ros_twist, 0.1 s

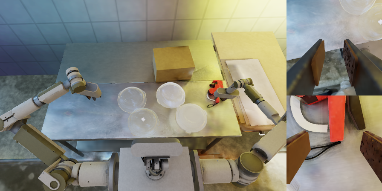R 586 -571 75, 20 -3 -98, -17 -99 -1, 64. L 417 334 436, 15 0 -99, -24 -97 -4, 25. Camera -94 34 1317, 51 0 -86, -2 -100 -2

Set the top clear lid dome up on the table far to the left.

right_twist: {linear: {x: 0.000, y: 0.000, z: 0.000}, angular: {x: 0.00, y: 0.00, z: 0.00}}
right_gripper: {position: 0.064}
left_twist: {linear: {x: 0.000, y: 0.000, z: 0.000}, angular: {x: 0.00, y: 0.00, z: 0.00}}
left_gripper: {position: 0.024}
